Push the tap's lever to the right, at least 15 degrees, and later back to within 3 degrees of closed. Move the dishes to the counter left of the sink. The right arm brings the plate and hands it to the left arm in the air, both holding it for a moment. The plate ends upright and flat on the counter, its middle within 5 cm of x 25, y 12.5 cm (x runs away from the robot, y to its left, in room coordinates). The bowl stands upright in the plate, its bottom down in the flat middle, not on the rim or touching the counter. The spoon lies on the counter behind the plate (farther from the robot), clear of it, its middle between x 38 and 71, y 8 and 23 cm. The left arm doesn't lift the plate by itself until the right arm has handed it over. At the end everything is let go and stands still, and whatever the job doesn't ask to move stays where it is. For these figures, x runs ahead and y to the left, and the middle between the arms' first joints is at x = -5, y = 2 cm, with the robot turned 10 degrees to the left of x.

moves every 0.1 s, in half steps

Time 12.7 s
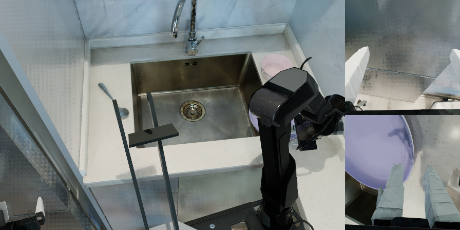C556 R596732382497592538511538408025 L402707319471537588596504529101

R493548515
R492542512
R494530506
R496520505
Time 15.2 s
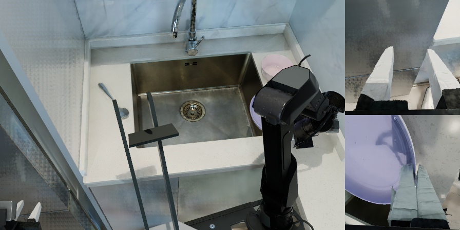C556 R593731384493593535511536407004 L412707319504544590600504494035

R470452514504480493497 L563498499480572502488
R447474515504470495497 L562516497470568507500
R431486518503464497497 L561532494463564511500
R423494517503460499497 L558548489456558520500
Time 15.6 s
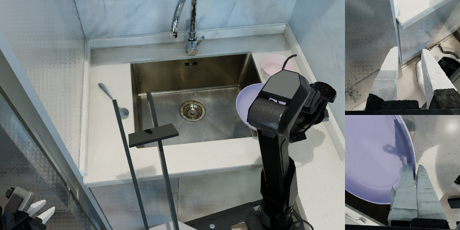C556 R583727386487593533529536411004 L423711319536562570588503452028

R419496516504458499497 L560556481454556525500
R419496516505458497497 L548564475458548539500
R417498516503458499497 L543568472461544549500
R417498516504456499497 L548564467474550557500
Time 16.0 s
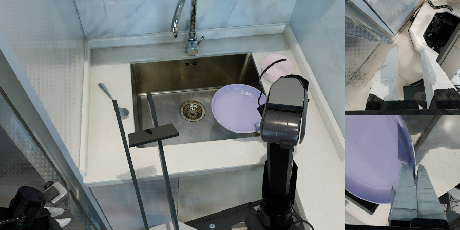C556 R568728388479594529551535422004 L430722315532585541571507430028

R417498518504456501497 L540568467483550566500
R418494520504458501497 L526566471496544570500
R416496519504458501497 L515562480507534569500
R416500519502460501497 L504562487513528571500
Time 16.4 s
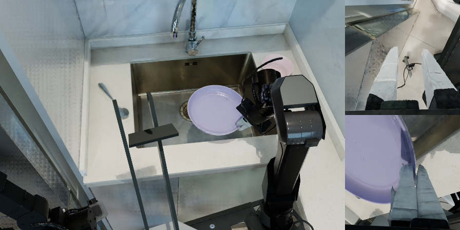C556 R553728391472593523571536439004 L435734312500593536545533417028

R417502518502460501497 L495564494519520571500
R417502518501460503497 L486572504504508573500
R417502518499458502497 L482580511489496574500
R417504518500458500497 L518564543470490554500
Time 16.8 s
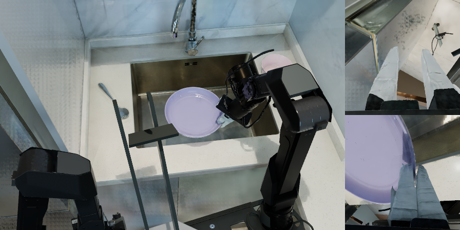C556 R538728394466593516584537461004 L434747313460584536520546414028

R417506516500460500497 L550546566455494536500
R418508514500460500497 L582508591467496511500
R418508514498460499497 L593484597477508499500
R420508514498462499497 L595462596488516490500
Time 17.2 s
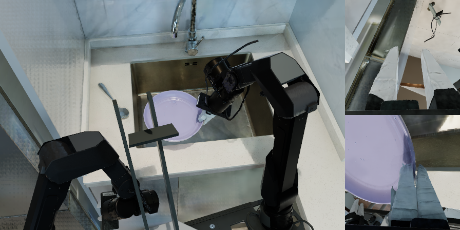C556 R524728396464593507591537482004 L446748327451585519512528405028

R420508514500462500497 L598452594495518488500
R433508514500468500497 L593446590500520487500
R444508511498474499497 L594442589503520484500
R468508507499486497497 L589436589509518484500
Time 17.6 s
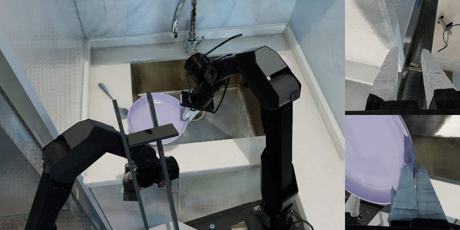C556 R511729398463593499593537503004 L466736347463590525499526404028

R486506504 L588434591513518485500
L584436592517514486500
R497496503 L580440593521510486500
R496496505 L565450579521508488500
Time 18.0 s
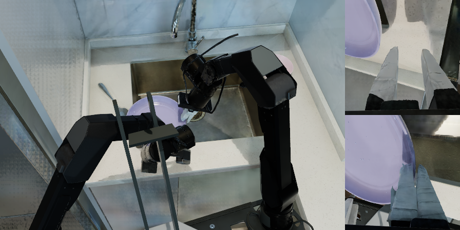C556 R510730398464593497593536504004 L481724365474589538492538408028

R499496504 L550460566518504489500
R499498504 L526480536508502494500
L511494512
hold
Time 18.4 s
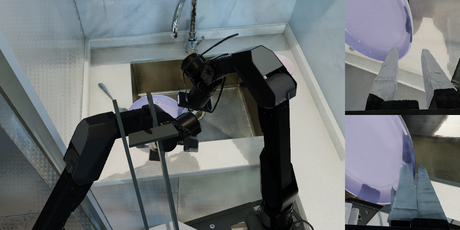C556 R510730398464593498593536504004 L485720371478587544492543410028

hold
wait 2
L501520511495500503500
L500538521489500503500
L496548526489498503500
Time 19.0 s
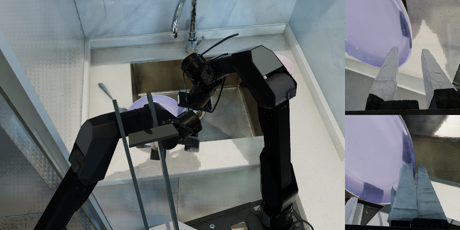C556 R510730398464593498593536504004 L486724373478589540491539408028

L490544524493498502500
L493528515
L495518509
L497508503
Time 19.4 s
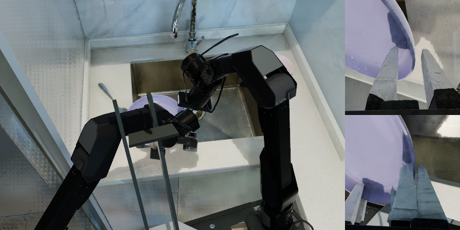C556 R510730398464593498593536504004 L485729375477589538491537408028

L497504501
hold
hold
hold
hold
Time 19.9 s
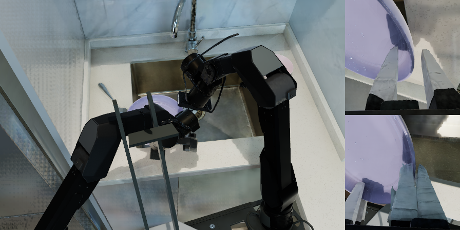C556 R510730398464593498593536504004 L485730375477590538491537407028

L497500501500500500472
L497498501500500500472
L499498502500500500486
hold
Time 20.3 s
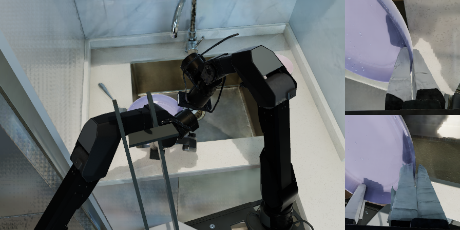C556 R510730399464593498593536504004 L485730375477590537491536407005

hold
hold
hold
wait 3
R501500498500500500531
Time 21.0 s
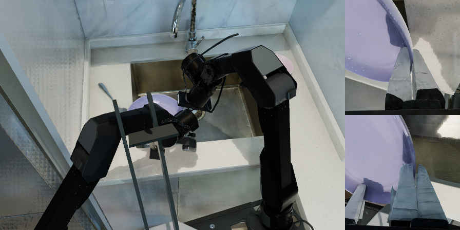C556 R510729399464593498593536504004 L485730376476590537491536407005

R501500498500500500531
R506486500500500500522
R512472502
R521450519507504504500
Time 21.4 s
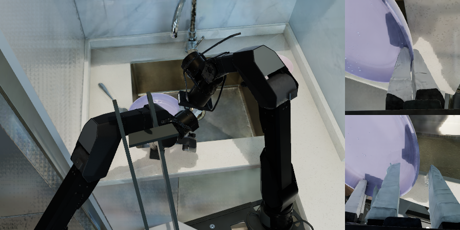C556 R511727398463593497593537505033 L485730376476590537490536407004

R527436540515510507500 L498500499
R532442577527518513500 L492502491501492498497
R532454605534522517500 L486502483500484500497
R536474625541526517500 L477504472500476500497
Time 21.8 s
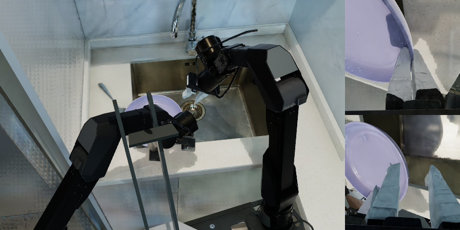C556 R515717414455587518589546502033 L483731374474590536500537407004

R539490628539528515500 L470506461499470502497
R542498627539528517500 L467506452497468501497
R541498628539528517500 L466506449497468501497
R546502626537526516500 L463506451497466501497
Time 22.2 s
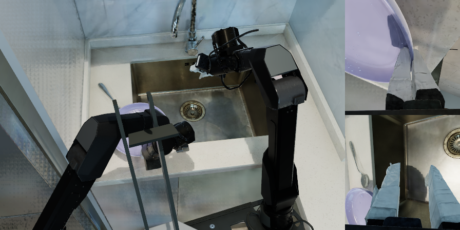C556 R521713440450570550582557503033 L477732366466590528524537410004

R546502626536526518500 L464506449497466501497
R551506623534526517500 L467510454497470501497
R550512619535524515500 L470512457497474501497
R546518601529520514500 L478520470497482501497
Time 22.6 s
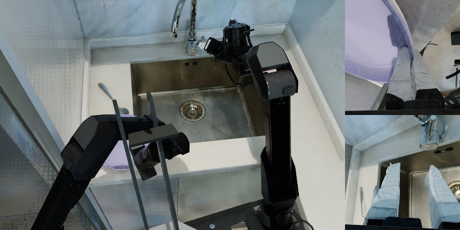C556 R528708463451546575575566508033 L471735357461590520542537417004

R539524582522516511500 L487526481497490501497
R525526546509510505500 L492528491498494499497
R513520519 L495528494
R507510504 L494524498
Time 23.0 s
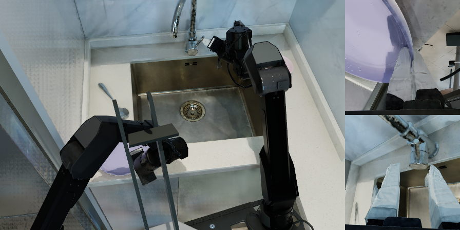C556 R532712471454539579573568509033 L470739356461590518545536418004

R505500504 L495518496
R505500504 L495512496
R505500504 L497506497
R504500501 L497506497
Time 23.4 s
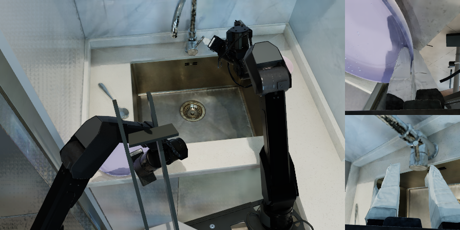C556 R532712471454539580573568509033 L470740356461590519545536419004

L496504499
L496504499
L496504499
L497504497
L496504499
L498504499
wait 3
R498508518 L499502497499500502523
R494516538 L499502497499500502523
R487526548 L505490497500500500516
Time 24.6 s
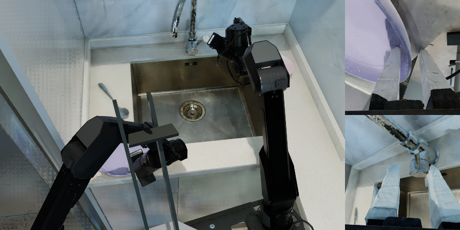C556 R532712476454538581573568509033 L469741356460590518545536418025

R480536548 L511474497
R478536541 L508456488502500501500
R475534532 L505442478501502503500
R487532521 L477440467501506511500
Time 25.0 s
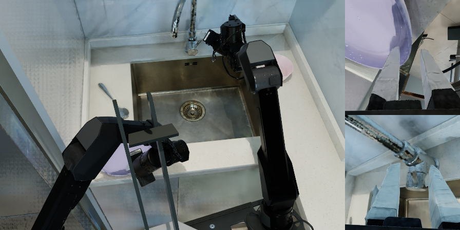C556 R529716483455538581573568509033 L468735353457589517544537418025

R498530514 L448444465503506516500
R510530507 L416468461505508525500
R517528505 L401488460505510531500
R524530503 L396516463512514533500
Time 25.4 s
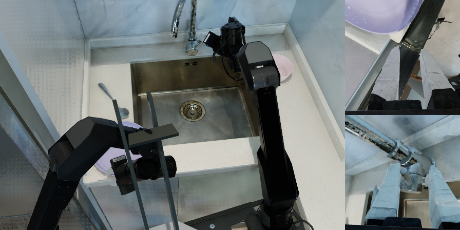C556 R530720485454538580572568510033 L452730346443579523532547418025

R528532503 L399534468519518531500
R529536501 L412538461522526524500
R529536501 L428532456522532517500
R519528500 L459512458517532505500
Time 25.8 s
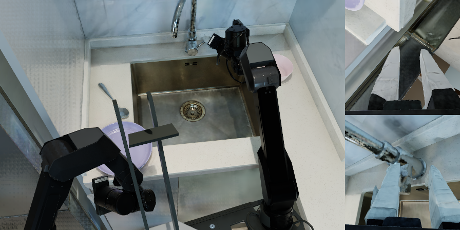C556 R534723486454537581572568510034 L437738339437564544510562422025

R511522497 L485498462509532499500
R505516497 L502490480506520495500
R503512497 L504492493504508495500
R503512497 L504496501
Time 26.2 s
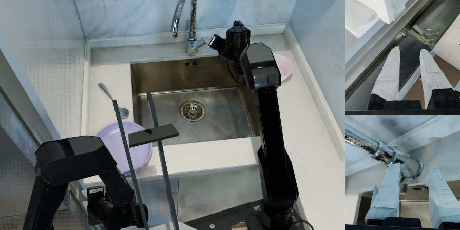C556 R535724486454537581572568510034 L436737335443564551502564423025

R503512497 L504496501
R503510497 L504494501
R501508498 L504494501
R501506498 L504496501
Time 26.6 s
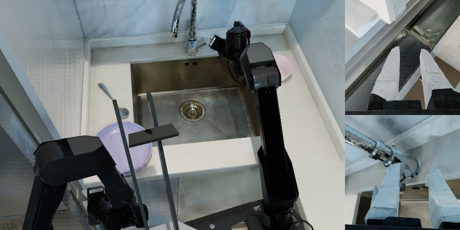C556 R535725486454538580573568509034 L436737335444564552502564423025

R501504498
hold
hold
hold
hold
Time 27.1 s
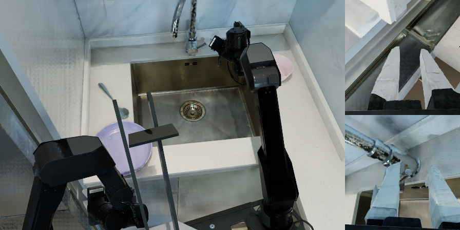C556 R535725486454538580573568509034 L436737335444564553502564424025

R497492495500500500514
R495484488500500500514
R506468468502500501508
R513450454
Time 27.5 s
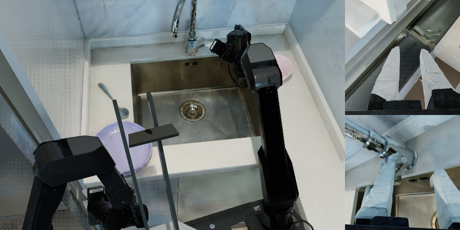C556 R537727481455542579573568506047 L436737335444564553502564424025

R530440446499506504500
R544434449494512505500
R561444461480528510500
R570456472468542515500
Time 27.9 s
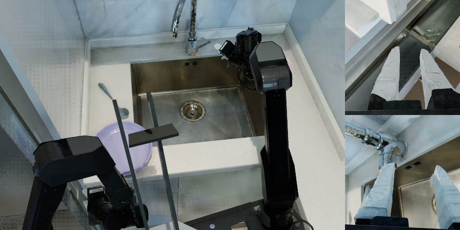C556 R547723471464552578568571484047 L436737335444564553502564424025

R574464478464550516500
R574464479466552514500
R572464477466552514500
R571470474466552514500
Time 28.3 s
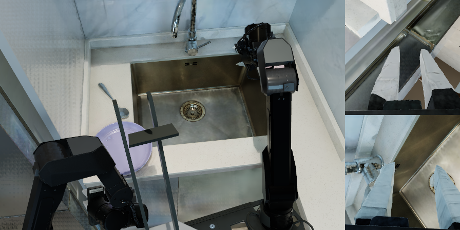C556 R562722464485572568546565440047 L436737335444564553502564424025

R574472471468554515500
R575478469468556515500
R576482465469558513500
R574484465469558511500
